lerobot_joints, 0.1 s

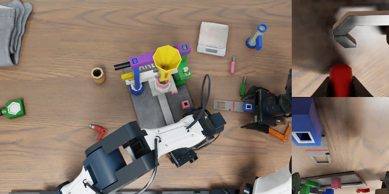R joints -23 101 57 -55 -29 71, 265 -276 59, 6 49 -87, -99 12 0, 90. L joints -64 122 81 -64 1 -4, 143 -37 21, -14 22 -96, -85 -53 0, 21. Camera 22 38 925, 33 0 -95, 0 -100 0
{"right_j1.pos": -22.6, "right_j2.pos": 101.4, "right_j3.pos": 57.3, "right_j4.pos": -55.2, "right_j5.pos": -28.6, "right_j6.pos": 71.5, "right_grip.pos": 99, "left_j1.pos": -63.9, "left_j2.pos": 121.9, "left_j3.pos": 81.4, "left_j4.pos": -64.5, "left_j5.pos": 1.5, "left_j6.pos": -4.4, "left_grip.pos": 23}

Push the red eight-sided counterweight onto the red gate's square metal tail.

{"right_j1.pos": -20.4, "right_j2.pos": 99.8, "right_j3.pos": 55.8, "right_j4.pos": -54.1, "right_j5.pos": -27.8, "right_j6.pos": 70.6, "right_grip.pos": 55, "left_j1.pos": -63.1, "left_j2.pos": 119.8, "left_j3.pos": 81.8, "left_j4.pos": -65.8, "left_j5.pos": 1.7, "left_j6.pos": -3.6, "left_grip.pos": 0}
